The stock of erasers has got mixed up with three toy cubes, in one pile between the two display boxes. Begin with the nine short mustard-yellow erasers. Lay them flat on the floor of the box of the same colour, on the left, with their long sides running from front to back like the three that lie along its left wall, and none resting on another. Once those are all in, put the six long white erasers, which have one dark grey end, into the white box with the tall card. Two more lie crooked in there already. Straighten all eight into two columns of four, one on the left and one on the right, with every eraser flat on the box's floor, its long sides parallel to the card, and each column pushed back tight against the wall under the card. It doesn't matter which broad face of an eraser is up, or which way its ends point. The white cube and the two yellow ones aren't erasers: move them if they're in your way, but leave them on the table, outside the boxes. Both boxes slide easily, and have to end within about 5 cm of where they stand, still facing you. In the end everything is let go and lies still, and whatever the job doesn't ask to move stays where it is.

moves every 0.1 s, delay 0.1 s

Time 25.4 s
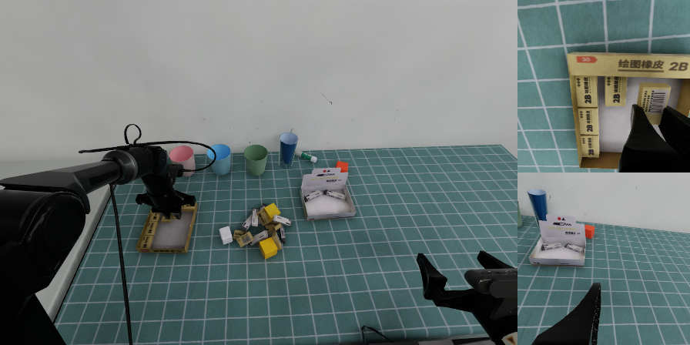C549 R586613293507534594599485498100 L438648332502600502600498497021

L500516496
L500515496498500499500
L500513496
L498510497
L496508499
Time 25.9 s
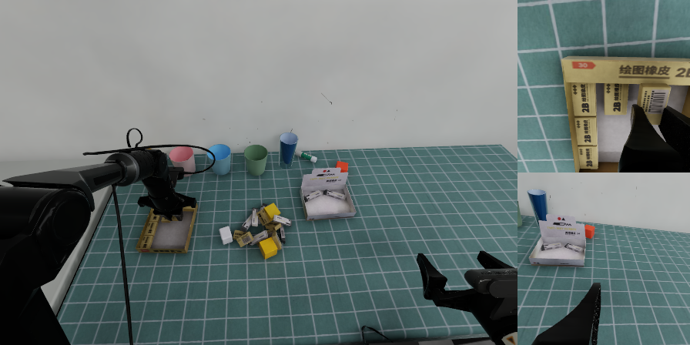C549 R586613293507534594599485498100 L438651332503600501600497497021

L495507499
L495506501
L495505502
L496504501
L498504499
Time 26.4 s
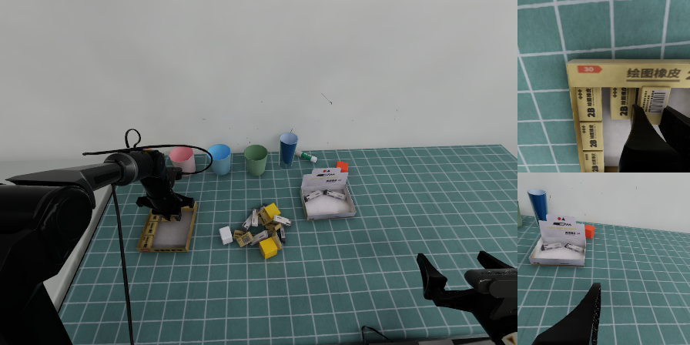C549 R586613293507534594599485498100 L436652333504600501600496497021

L499503498
L500504498
L500504498
L500504497
L500503497
L500503498
L500503498
L500503498
L500502498
L500502498
L500502498
L500502498
L500502498
L500502499
L500502499
L500502499
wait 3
L500501499500500500514
